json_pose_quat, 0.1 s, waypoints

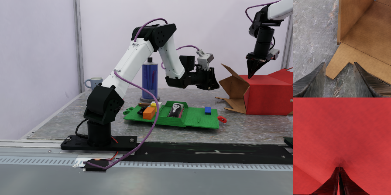R 419 -260 140, 22 2 -98, -75 -63 -18, 0. L 471 -123 85, 51 -86 -4, -86 -51 1, 29. Camera -551 157 300, 96 4 -26, 4 -100 0
{"right": {"position": [0.419, -0.260, 0.140], "rotation": [0.055, -0.898, 0.426, -0.095], "gripper": 0.000}, "left": {"position": [0.471, -0.123, 0.085], "rotation": [0.345, 0.628, -0.356, 0.600], "gripper": 0.029}}

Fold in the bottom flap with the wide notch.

{"right": {"position": [0.415, -0.263, 0.130], "rotation": [0.047, -0.900, 0.424, -0.086]}, "left": {"position": [0.472, -0.125, 0.089], "rotation": [0.344, 0.622, -0.353, 0.609], "gripper": 0.030}}
